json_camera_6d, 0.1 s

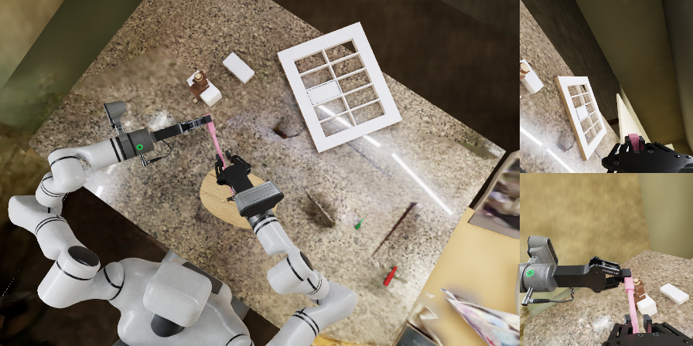R -89 -39 892, -48 -72 50, 87 -36 33, 21. L -133 -133 893, 87 -36 34, 39 9 -92, 14. Camera 1163, 1 -11 -99
{"right": {"position": [-0.089, -0.039, 0.892], "rotation": [0.059, -0.593, -0.803, 0.873, -0.360, 0.330], "gripper": 0.021}, "left": {"position": [-0.133, -0.133, 0.893], "rotation": [-0.295, -0.930, -0.220, 0.392, 0.093, -0.915], "gripper": 0.014}}

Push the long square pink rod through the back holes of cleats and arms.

{"right": {"position": [-0.092, -0.043, 0.895], "rotation": [0.063, -0.595, -0.801, 0.870, -0.360, 0.336], "gripper": 0.022}, "left": {"position": [-0.133, -0.133, 0.893], "rotation": [-0.295, -0.930, -0.221, 0.390, 0.094, -0.916], "gripper": 0.000}}
